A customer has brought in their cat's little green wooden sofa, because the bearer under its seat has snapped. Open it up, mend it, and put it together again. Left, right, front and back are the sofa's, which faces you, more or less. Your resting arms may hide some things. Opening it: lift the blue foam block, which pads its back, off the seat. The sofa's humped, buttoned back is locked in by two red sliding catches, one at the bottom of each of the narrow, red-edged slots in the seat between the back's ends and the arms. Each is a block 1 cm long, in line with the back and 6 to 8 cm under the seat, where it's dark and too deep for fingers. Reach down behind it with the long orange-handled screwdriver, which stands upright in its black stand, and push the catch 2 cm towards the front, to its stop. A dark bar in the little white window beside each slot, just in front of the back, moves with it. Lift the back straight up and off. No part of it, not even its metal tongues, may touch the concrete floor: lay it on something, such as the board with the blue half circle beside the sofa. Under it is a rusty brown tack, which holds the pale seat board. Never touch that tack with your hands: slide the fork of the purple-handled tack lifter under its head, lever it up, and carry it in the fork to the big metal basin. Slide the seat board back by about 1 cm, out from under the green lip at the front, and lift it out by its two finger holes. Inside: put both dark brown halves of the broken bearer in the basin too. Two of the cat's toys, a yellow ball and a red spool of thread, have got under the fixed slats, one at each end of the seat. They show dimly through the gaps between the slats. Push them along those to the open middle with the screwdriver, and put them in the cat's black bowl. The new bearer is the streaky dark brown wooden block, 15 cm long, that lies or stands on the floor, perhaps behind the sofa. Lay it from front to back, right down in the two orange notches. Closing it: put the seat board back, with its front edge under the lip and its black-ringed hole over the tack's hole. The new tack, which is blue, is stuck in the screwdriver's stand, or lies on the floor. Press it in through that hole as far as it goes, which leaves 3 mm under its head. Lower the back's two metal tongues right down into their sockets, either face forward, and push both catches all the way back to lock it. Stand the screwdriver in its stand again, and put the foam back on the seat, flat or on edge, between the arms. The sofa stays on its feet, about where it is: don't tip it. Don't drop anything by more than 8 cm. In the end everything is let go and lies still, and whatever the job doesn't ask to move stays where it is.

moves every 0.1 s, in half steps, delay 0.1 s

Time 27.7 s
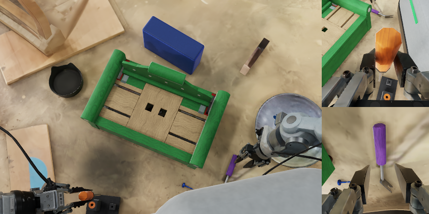C574 R563789281466592478588523459035e641650271 L449723254576564514516502401022e382605189

L464560473
L483554491
L498528502
L498508500
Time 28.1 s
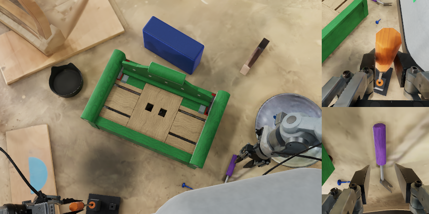C574 R563789281466592478588523459035e641650271 L443734249575565514519500402022e381606192

hold
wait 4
L496510501
L494520499
L498524498
